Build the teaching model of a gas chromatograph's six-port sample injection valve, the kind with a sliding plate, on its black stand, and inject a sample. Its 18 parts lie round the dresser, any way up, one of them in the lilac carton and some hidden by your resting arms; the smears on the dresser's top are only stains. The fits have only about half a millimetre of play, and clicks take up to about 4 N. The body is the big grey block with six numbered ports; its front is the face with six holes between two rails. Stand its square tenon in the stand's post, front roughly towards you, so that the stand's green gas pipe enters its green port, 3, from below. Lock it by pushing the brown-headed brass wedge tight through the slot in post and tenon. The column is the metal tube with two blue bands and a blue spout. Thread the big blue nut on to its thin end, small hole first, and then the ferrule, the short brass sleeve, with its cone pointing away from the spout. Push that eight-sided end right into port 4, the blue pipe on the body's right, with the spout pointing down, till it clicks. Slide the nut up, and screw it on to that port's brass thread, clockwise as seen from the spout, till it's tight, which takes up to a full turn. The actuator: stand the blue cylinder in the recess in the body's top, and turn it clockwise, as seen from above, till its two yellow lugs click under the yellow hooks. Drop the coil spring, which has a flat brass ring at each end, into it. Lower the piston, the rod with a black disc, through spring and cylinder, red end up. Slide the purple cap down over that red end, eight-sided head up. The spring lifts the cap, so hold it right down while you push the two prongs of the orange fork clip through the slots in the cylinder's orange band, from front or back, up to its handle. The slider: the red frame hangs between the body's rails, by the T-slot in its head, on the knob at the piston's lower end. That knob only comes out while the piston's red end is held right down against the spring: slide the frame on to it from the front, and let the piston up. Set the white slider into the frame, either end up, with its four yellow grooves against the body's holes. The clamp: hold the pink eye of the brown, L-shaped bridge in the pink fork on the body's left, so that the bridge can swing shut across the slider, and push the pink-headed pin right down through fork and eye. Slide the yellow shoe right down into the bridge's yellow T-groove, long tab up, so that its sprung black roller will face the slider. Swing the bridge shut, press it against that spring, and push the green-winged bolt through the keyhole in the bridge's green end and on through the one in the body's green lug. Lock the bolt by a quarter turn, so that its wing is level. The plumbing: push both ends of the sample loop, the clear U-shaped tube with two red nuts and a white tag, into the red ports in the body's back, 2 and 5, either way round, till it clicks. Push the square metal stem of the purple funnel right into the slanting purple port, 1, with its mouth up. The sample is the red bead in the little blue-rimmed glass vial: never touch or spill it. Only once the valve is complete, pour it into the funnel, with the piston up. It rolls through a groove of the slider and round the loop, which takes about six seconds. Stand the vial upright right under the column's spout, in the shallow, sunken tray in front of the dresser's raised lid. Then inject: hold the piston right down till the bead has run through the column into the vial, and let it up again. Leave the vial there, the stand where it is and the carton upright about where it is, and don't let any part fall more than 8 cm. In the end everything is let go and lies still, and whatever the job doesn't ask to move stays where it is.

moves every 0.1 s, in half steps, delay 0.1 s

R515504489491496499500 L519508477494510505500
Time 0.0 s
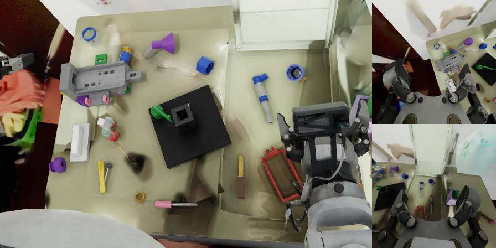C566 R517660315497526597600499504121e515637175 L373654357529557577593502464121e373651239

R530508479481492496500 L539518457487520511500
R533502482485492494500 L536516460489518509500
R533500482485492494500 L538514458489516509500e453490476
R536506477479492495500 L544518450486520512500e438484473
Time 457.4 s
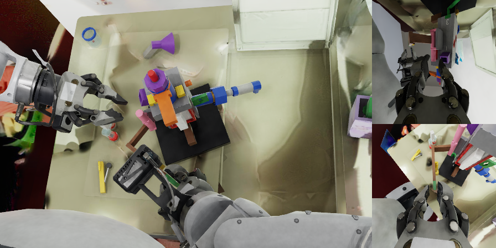C566 R451671288446569549567501574019e563621248 L432663319582554482522498597021e332586284

L481514482522522524509
L483514483524522522500
L482516480524522522500
L482516480522522524500
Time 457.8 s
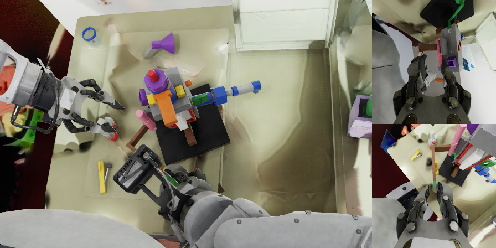C566 R451671288446569549567500574019e563621248 L429666316569570481538488592032e331583284

L482514480522522524500
L482514480524522522500
L484516478522522521500e509472509
L484516478521522522500e512472511
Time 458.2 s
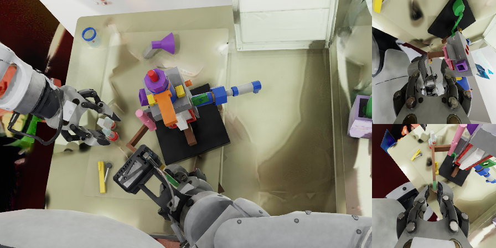C566 R451671288446569549567500574019e563621248 L425670313553583484554481582032e332580284

L482516480524524525500
L482516480522524524500
L482518477521522522500
L482518477522522524500
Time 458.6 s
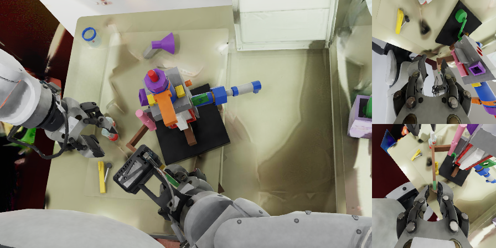C566 R451671288446569549567500574019e563621248 L420674309535593492570479569032e334576286

L483522473522522524500e524480522
L483526473522522524500e530480527
L480532473521522525500
L481534472521522525500
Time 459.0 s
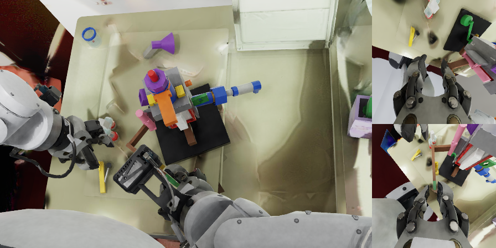C566 R451671288446569549567501574019e563621248 L416678306518598505582482554032e339574291

L481538469521522525500
L481540464520522524500
L481542464518522526500e564522541
L481544464518522526500e573530543
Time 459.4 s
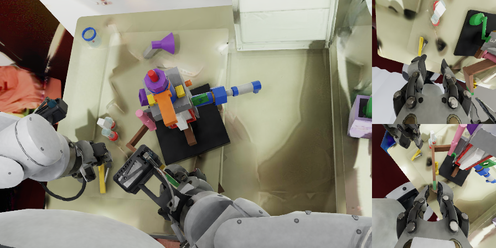C566 R451671288446569549567501574019e563621248 L412686301502598521592490538032e348577297

L480542466518522526500
L480544463518520526500
L490528473509512514500
L489526477508512513500
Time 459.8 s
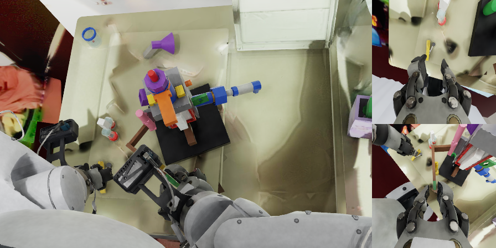C566 R451671288446569549567501574019e563621248 L409693296489593535597502525032e361585304

L485524487515512516500
L486528475513512517500
L492518484506506509500e553512511
L494516488504506508500e556500511
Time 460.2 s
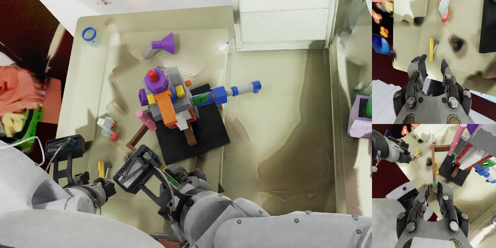C566 R451671288446569549567501574019e563621248 L406697293483588544598510518032e370592306

L494512498509508509500
L493514493507508507500
L491514489504506508500e555508503
L491512491506506509500e569502503
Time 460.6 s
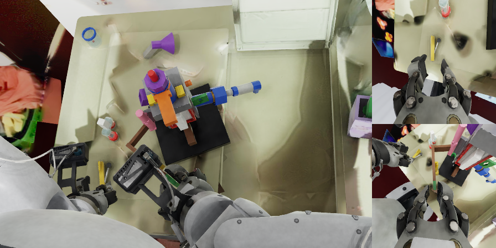C566 R451671288446569549567501574019e563621248 L405700291481585548598514514032e379594307

L495510496509508509500
L495508496505504506500
L495506494e536498499
Le529492501
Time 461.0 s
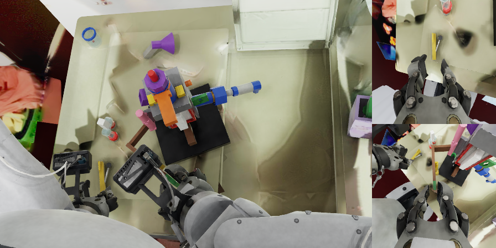C566 R451671288446569549567500574019e563621248 L404702290478583552598518512032e388596307

L501500506
hold
hold
hold
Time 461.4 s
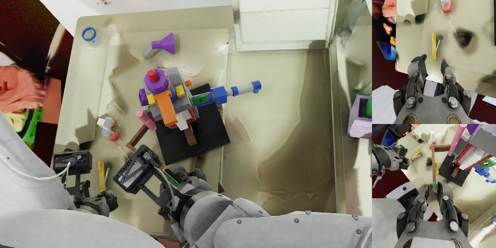C566 R451671288446569549567500574019e563620248 L404702290478583552598518512032e391594307

hold
R527502510492508497500
R556504518486516495500
R572504530485520494500
R546502521491512496500
R516498512
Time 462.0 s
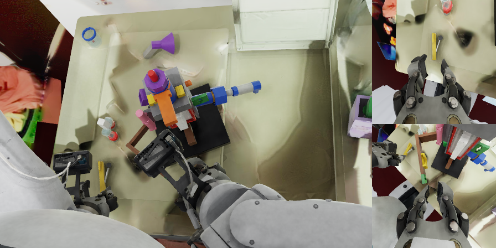C566 R460673291452575546574505567019e567617245 L404702290478582552598518511032e391594307

hold
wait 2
R529502511492508497500
R556504521486518495500
R568502529487522493500
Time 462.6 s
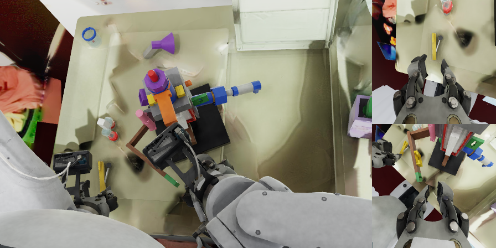C566 R465673292455578545577508563019e568615243 L404702290478582552598518511032e391594307

R571504529486522492500
R574504531486522492500
R571502532487522493500
R572502530486522492500
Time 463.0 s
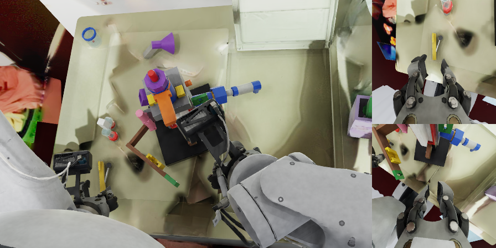C566 R478674297465584542586510550019e571609240 L404702290478582552598518511032e391594307

R572504530485522494500
R569502530487522493500
R571502529486522492500
R571502529485522494500
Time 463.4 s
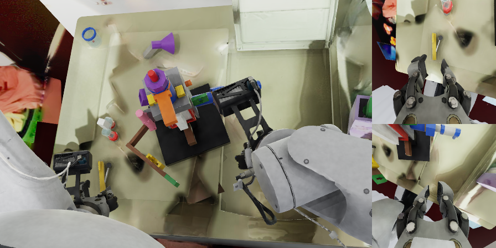C566 R492675301475590536593511536019e573605238 L404702290478582552598518511032e391594307

R571502532487522493500
R571502529486522492500
R571502529485522494500e503480510
R567502531486522495500e503482510
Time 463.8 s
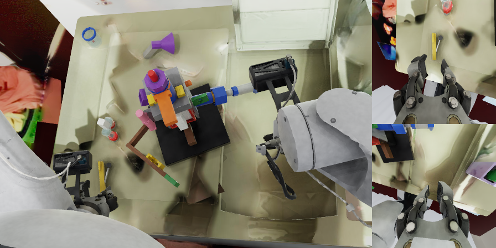C566 R505675306484595528597511520019e574603238 L404702290478582552598518511032e391594307

R572502530486522492500
R572504527485522494500
R564502527486522495500
R566502528485522494500
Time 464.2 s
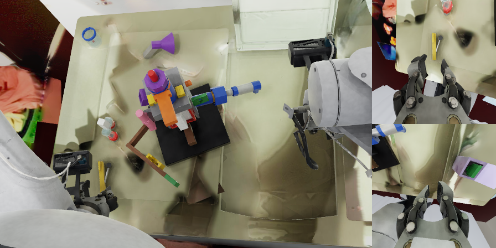C566 R519676311492598519600508504019e574601241 L404702290478582552598518511032e391594307

R566502528485520494500
R562502527487520493500
R537502517492512497500
R529502514494510498500e498486516
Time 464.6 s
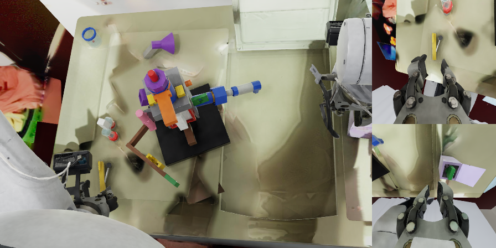C566 R531677316497599510599504489019e573600244 L404702290478582552598518511032e391594307

R532502511492510497500e497484518
R535500516494510495500
R526500512494508498500
R519502508497506498500
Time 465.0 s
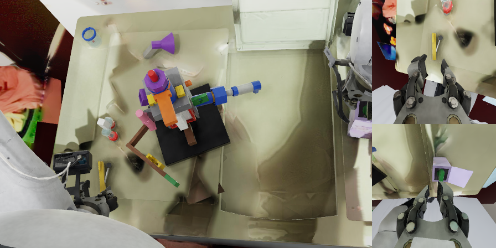C566 R537677318499600505598501483019e573598247 L404702290478582552598518511032e391594307

R517502507497506498500
R515502503496504499500
R515502506497504498500e499484512
R515502506497504498500e498482513
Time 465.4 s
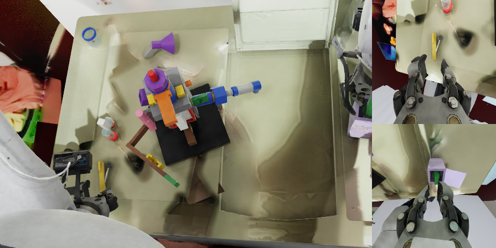C566 R540677319500600502598500479019e572598248 L404702290478582552598518511032e391594307

R515498506497504498500
R509498504
hold
hold
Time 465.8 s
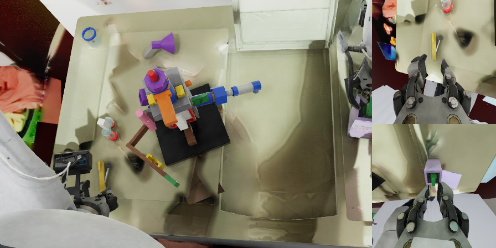C566 R542677320501600500597499477019e572596250 L404702290478582552598518511032e391595307

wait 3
R500514500 L496510505
R500526500500504500500 L495518511
R500528497 L493520513e534494497
R500518497 L494512508e544488497
